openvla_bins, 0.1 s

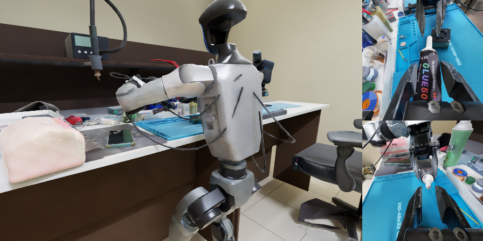R 3 -87 842, -88 36 -30, -38 -18 91, 21. L -55 -64 823, 71 42 56, 45 33 -83, 37. Camera 191, 0 -98 -21

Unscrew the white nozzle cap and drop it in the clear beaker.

127 128 128 128 128 128 0 128 128 128 128 128 128 93
